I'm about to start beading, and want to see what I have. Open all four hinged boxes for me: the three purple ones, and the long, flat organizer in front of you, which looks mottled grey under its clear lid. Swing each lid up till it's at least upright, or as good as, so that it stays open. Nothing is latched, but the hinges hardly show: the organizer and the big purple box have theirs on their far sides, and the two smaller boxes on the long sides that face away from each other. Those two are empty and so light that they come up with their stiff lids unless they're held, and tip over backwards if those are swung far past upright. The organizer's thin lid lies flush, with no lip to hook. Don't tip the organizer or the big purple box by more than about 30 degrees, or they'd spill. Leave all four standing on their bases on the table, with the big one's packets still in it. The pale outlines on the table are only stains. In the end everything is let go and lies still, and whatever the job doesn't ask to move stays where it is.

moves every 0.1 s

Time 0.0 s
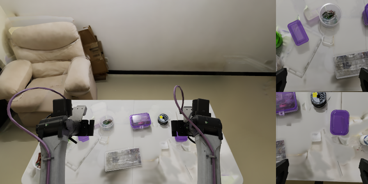C547 R554657332495589544600505501090 L436654335501587549600499500090

R489508506503499500485 L508504506502505499500
R477515513506498500485 L515508512503509498500
R468521518509497501491 L522511518504513498500
R475511517510499501500 L520506516505512498500
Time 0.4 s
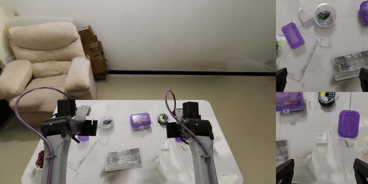C547 R546664334492589545600505506075 L440657337505587549600498493090

R478508521513501501485 L521506518506513497500
R477509524514501500485 L521508520506514497500
R472516524514500501492 L525511522506516496500
R479510521513501501500 L521508519506514497500
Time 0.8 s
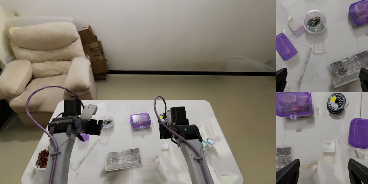C547 R538671339491585551599505510061 L446660342513585551598496481090

R480510523514501501484 L521507519506514497500
R479510525516501501484 L523507520507515497500
R474516526516499501491 L526509522507517496500
R480510523514500502500 L522508518506514496500
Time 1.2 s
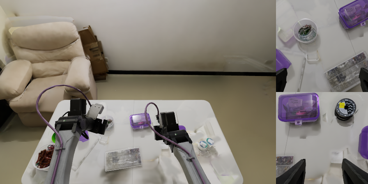C547 R530680343489581558599504513046 L452664347522582553595495468090

R481509524515500502484 L522508519506515496500
R480513526516500502485 L523508520507516496500
R477523526515499502492 L527510522507517496500
R482517523513500502500 L523508517506514497500
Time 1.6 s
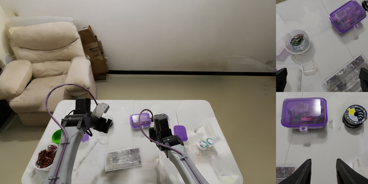C547 R524689347487575564599503516031 L458668352531579552589494456090

R484516524514500502484 L523508517506515496500
R484516525516499503484 L523508518507516496500
R482524524516498502492 L526511520507517496500
R486518521514499502500 L522510516506515496500
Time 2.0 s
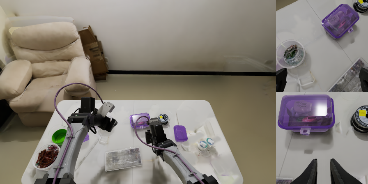C547 R520700351486571569598502518016 L464671357539576551583495444090

R488515522516499503484 L523509516506515496500
R490514523518498503484 L523508517507516496500
R490524521518497503500 L526511519507518495500
R491517518515497502500 L522509515506515496500
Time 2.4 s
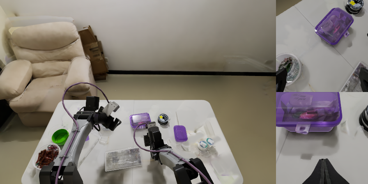C547 R519713354484565574598502519000 L470676362548574548575495434090

R492498516514498502500 L525511517507517495500
R492480516514498503500 L530513520508520495500
R493479513511498502500 L527512518507519495500
R495487507507499501500 L528514521508520495500
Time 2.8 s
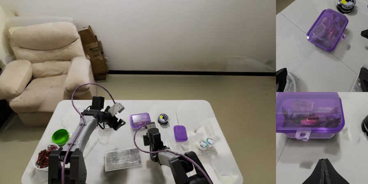C547 R517712357483559579598502520000 L477684366556572541563495423090

R496491504505499500500 L528510524511522494500
R496493503504499500500 L526503523512519494500
R498495502 L525508521511520493500
R500497501 L523508518510520493500
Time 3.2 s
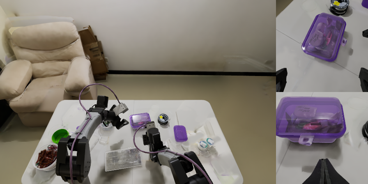C547 R516711358482556581598502521000 L483690372565567535549498413090

L523509519510520493500
L518504513508515495500
L515503508507513495500
L512500507507512495500
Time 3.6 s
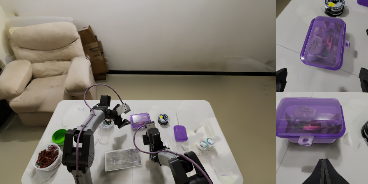C547 R516710358482555581598501521000 L486695376571564530538501407090

L511502508506512495500
L509505506505511495500
L508504504504509495500
L507503503503508495500
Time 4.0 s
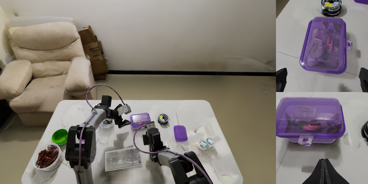C547 R516711358482555581598501521000 L488698377574562526530504405090

L508501504503508495500
L507501505503508495500
L507501504503507495500
L506499501501506496500
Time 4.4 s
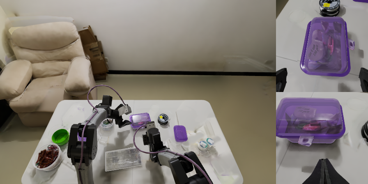C547 R516710358482555581598501521000 L489700379576561524526506404090

L505497500501504496500
L505495500500503496500
L505495499500503496500
L505495499500503496500
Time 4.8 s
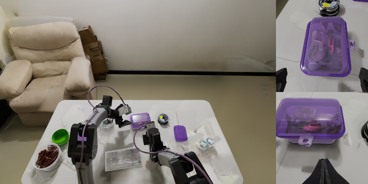C547 R516710358482555581598501521000 L489700379576560524524507403090

L504496499500503496500
L503497500499502497500
L503499499
L501500498
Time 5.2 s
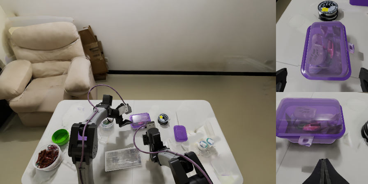C547 R516710358482555581598501521000 L490699379578558522523507403090

L500501498
hold
hold
hold
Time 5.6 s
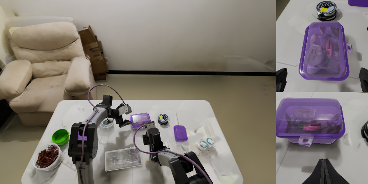C547 R516710358482555581598501521000 L490699378579558522522506403090

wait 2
R499501502499500500504 L509507504501501497500
R499502505 L518514507502502495500
R498501507 L521522509502503492500
R498501510 L523527508502503491500
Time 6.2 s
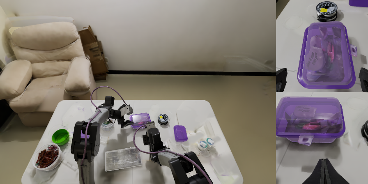C547 R516710359482556581598501521000 L494704380581554520520506402090

R497501512 L516524505502502493500
R497503513 L510520502501501495500
R497503513 L505512501501500497500
R497502513 L502511501
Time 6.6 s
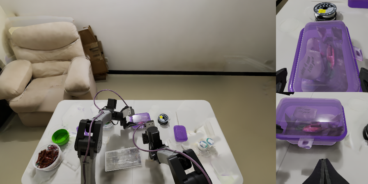C547 R516711361482556581598501521000 L497709381585550519518506402090

R497501514 L501509500
R496501514 L500509500
R497502514 L500508500
R497503514 L500508499
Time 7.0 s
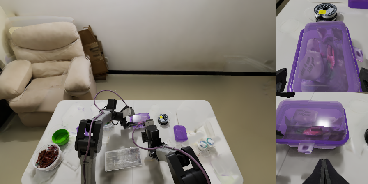C547 R515711363482556581598501521000 L497709381585549519518506402090

R498503513 L500508499
R498502514 L500508499
R498501512 L500507499499498501494
R498500510 L500505500499499501494
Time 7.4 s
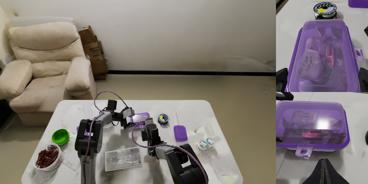C547 R515712365482556581598501521000 L498710381585549519519506402086

R498500508 L499503501500499501488
R499500507 L499502502501499501488
R499500507 L499502502501499501488
R499500507 L499501501501499501494
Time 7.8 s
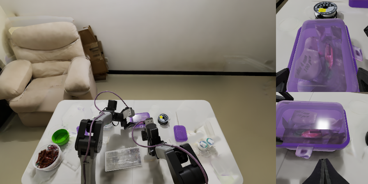C547 R515712366483557581598501521000 L498711381585549520519505402084

R498500506 L499502501500500501494
R498499504 L498500501496500500494
R499499502 L497498501493500500504
R499498502 L496495501487500499500
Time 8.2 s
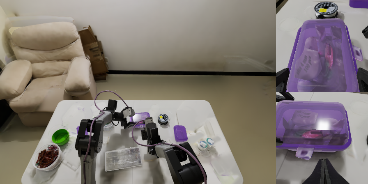C547 R514712366482556581598501521000 L498710382585549519519504402084

L496493500482500498500
R499499503 L495492498480500497500
R499500504 L494492495478500496500
R499500506 L493494493481500496500
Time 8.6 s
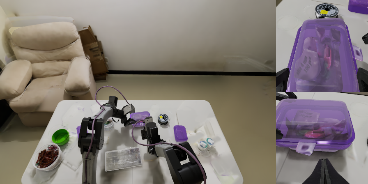C547 R514712368482556581598501522000 L498709384586550512519491402084

R499500508 L493495492484499496500
R499500509 L493497492487499497500
R499501509 L493497492490499497500
R500502505 L494497493491499497500
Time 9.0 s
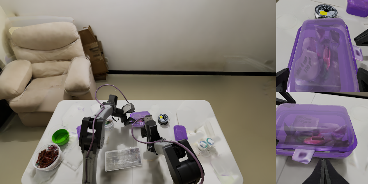C547 R513712371481555581598501521000 L498708384586550509518487403084

R500503505 L494498492491499498500
R500503505 L494498493492499498500
R499503505 L495498493492499498500
R500503502 L497499494494500498500
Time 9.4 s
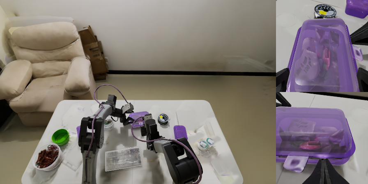C547 R513712373481555581598501521000 L497707384587549508519482403084

R500503500 L499500495495500499500
R501503499 L501500496497500499500
R501503499 L502501496
R501503498 L502501497
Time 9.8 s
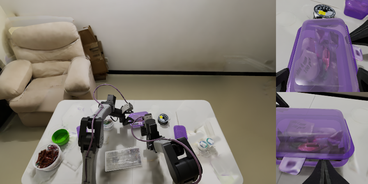C547 R513712373481555581598501521000 L496707383587549507519480404084

R501503498 L502501497
R500503498 L502501497
R500503498 L502501497
R500503498 L501501497
R501503498 L501501497
R500503499 L502501497
R500502499 L502501497
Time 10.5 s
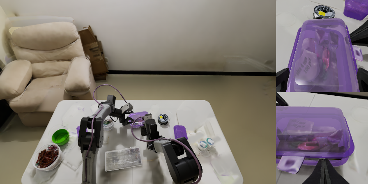C547 R513712373482556581598501521000 L496707383588548508519480404084

L500501498
L500501499
L500501499
L500501498
L500501499
L499501499
L500502499
hold
L499502499
hold
R499500503
R499501507
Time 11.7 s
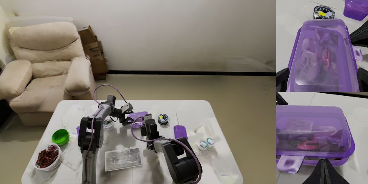C547 R513712373482556581598501521000 L496707383588548508519480404084

R498501509
R499502508
R500502505 L499501500500500501514
R500503503 L499501500500500501507
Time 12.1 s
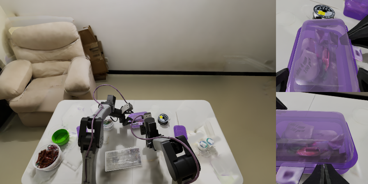C547 R513713375482556581598501521000 L496708382587549507520477405087

R500501505 L492495500503500501505
R500500506 L488483507510502498500
R500499505 L478472509518501498500
R501499504 L469466507522500499500
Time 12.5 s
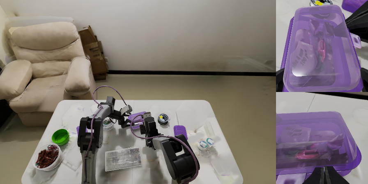C547 R512713376482556581598501521000 L493710379585552505521474406089

R501499502 L460459507526496500500
R501500502 L457452511531494501500
L470454517531496500500
R501497502 L472455520530491500500
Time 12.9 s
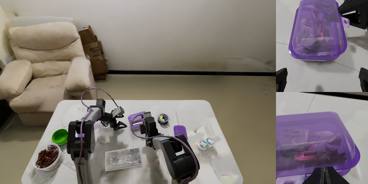C547 R512713377482556581598501521000 L480705374582555515530480407089

R500493503 L471459517526485500500
R499485506 L464461511522479500500
R498478509 L458456514522476501500
R497470514 L457454517523475502500
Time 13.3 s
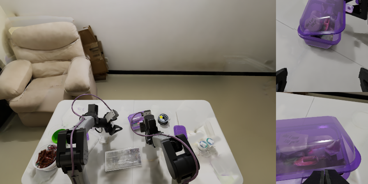C547 R512710379482557580598501521000 L471703368575557533550483415089

R497465518 L458457514522474502500
R496464523 L458460511521474502500
R496466525 L458461509521474503500
R496476527 L456461509521474504500
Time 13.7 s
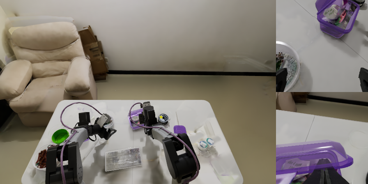C547 R510698389482553583598502521000 L459702362561560552572485433089

R495489528497499499500 L456461509521474505500
R496504525495499498500 L455462507520474505500
R496511521495499498500 L455464506520474506500
R497511515495499499500 L455466504520474506500
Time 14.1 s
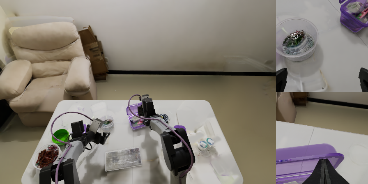C547 R509696399482554582598501521000 L448702355542562566589487456089

R498509512497499499500 L455468503519474507500
R499506507 L454469503519474507500
R499505502 L454470503519474508500
R502502485 L456472505519476509500
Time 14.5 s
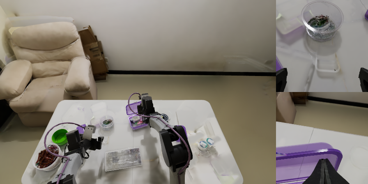C547 R509697401482555581598501521000 L437705347520564574598490482089

R504499469 L460473507519478509500
R505497460 L464471511519482509500
R497482459501494500500 L465472512519482510500
R488471463504488501500 L466472513519483510500
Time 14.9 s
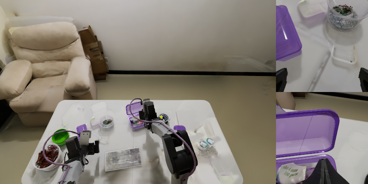C547 R511699390481559579597501522000 L430710342503566575600492503089

R481472461504484501500 L467474513519483510500
R470481461502481500500 L468476515520482510500
R461489464500479499500 L470478518520482511500
R456493466499479499500 L471479520520482511500
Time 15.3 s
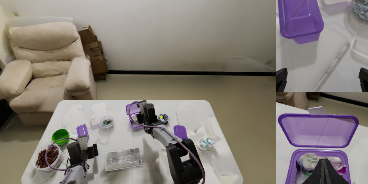C547 R503692382468556576592501538000 L424718337486568572597496522089

R455497468498479499500 L475481524519482511500
R455498471498479499500 L478481527520482511500
R455497474499480499500 L479481530521482511500
R453497478499480499500 L480471530522487510500
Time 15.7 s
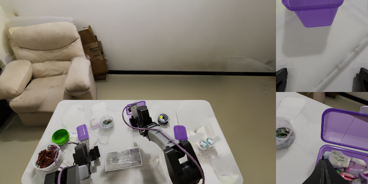C547 R490693374455558567583501556000 L421726336472569567593501537089

R450496483500479499500 L481461532524491509500
R450499486499479499500 L485459529521496508500
R451507486498480498500 L489461528520499506500
R452511485497480498500 L491463528518500506500
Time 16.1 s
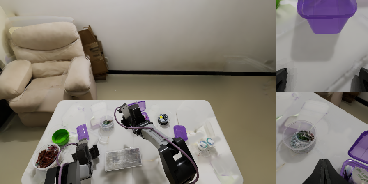C547 R475692372443558558571500570000 L419725337466565568590502543089

R452511485497480498500 L492464527518501506500
R452511487498479499500 L494466526517502505500
R452511487498479499500 L494468524515501505500
R452513487498479498500 L496472521513502504500
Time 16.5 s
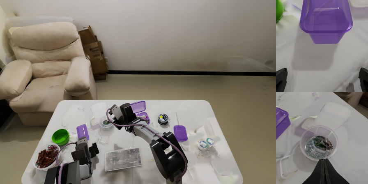C547 R461694371433559546557500582000 L418722340465560571590501544089

R452515487497479498500 L497476518511502504500
R453517487497479498500 L497481513509501503500
R455519487497479498500 L499487509506502502500
R457522486496478498500 L500493505503501501500
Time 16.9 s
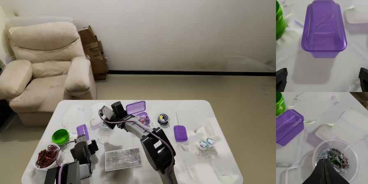C547 R446698371427560532540500592000 L417717343463553576590500543089

R457524485496478498500 L500497503
R460524485496479498500
R472520483496484498500
R478520483496486498500 L500502499
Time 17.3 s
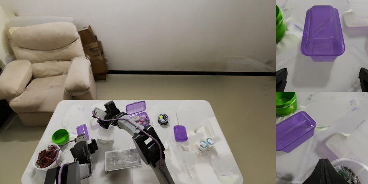C547 R435704371423561519524500597000 L417716344464552577590500543089

R482519485496487498500 L500502499
R481517488497488498500 L500502499
R484518487496489498500 L500502499
R487517485496490498500 L500502498
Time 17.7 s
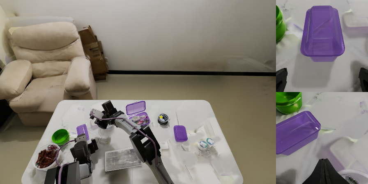C547 R430707371422561513516500599000 L417716344464552577590500543089

R488515485496491498500 L500502498
R489514486496492499500 L500502498
R490513487496492499500 L500502498
R490513487496492499500 L500502499
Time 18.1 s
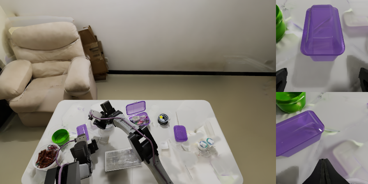C547 R428709371422561509511500599000 L417716344464553577590500543089

R490513487496493499500
R493511486496494499500
R495510485496495498500
R496508486496496499500
